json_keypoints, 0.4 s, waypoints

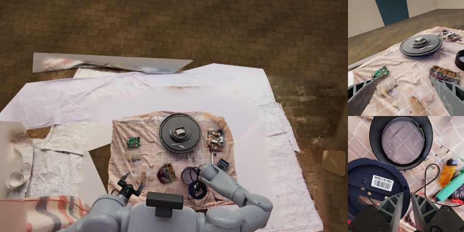R 250 -211 102, -2 0 -100, 79 -62 -2, 11. L 224 204 211, 86 -26 -45, -38 -90 -20, 83. Camera 15 -16 1557, 43 2 -90, 9 -100 2
{"right": {"points": [252.3, -211.8, 222.3, 237.9, -201.9, 102.6, 262.0, -220.9, 102.0]}, "left": {"points": [121.3, 234.9, 264.4, 204.5, 157.4, 200.5, 243.6, 249.9, 221.5]}}

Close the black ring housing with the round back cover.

{"right": {"points": [302.0, -175.1, 226.1, 292.6, -171.8, 106.1, 311.7, -177.6, 106.1]}, "left": {"points": [122.0, 234.7, 264.4, 205.3, 157.2, 200.5, 244.4, 249.6, 221.5]}}
